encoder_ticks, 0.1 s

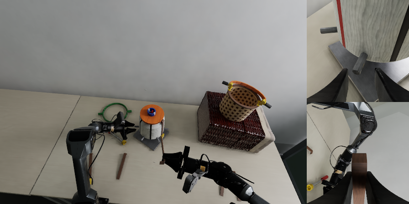R joints 38 61 -32 -70 -43 -10, 151 -16 328, 24 97 -4, 34 -4 94, 15. L joints 7 126 -68 95 -61 -43, 434 171 83, 34 -84 -44, -92 -38 2, 32. Camera -111 36 962, 66 2 -75, 6 -100 3
2476,2737,1679,1251,1556,1936,15,2129,3484,1276,3133,1351,1561,32

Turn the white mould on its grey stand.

2476,2737,1679,1251,1556,1936,0,2104,3474,1315,3072,1375,1599,19
